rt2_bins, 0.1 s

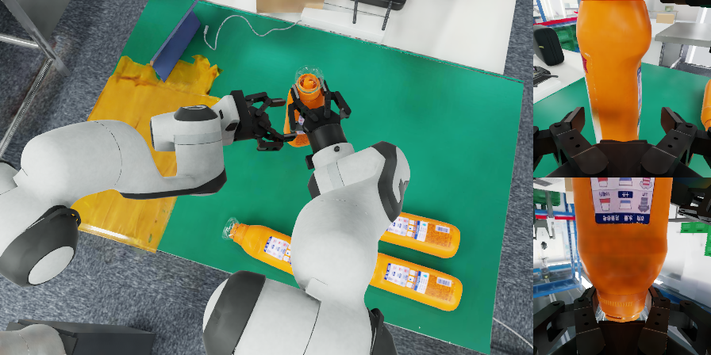R 688 -240 331, 87 49 1, -49 87 -1, 50. L 664 -205 212, 47 -82 -33, -87 -49 -1, 85. Camera 169 -266 1223, 32 7 -95, 23 -97 0

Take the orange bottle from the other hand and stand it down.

0 128 128 128 128 128 128 224 130 125 127 128 128 128 0
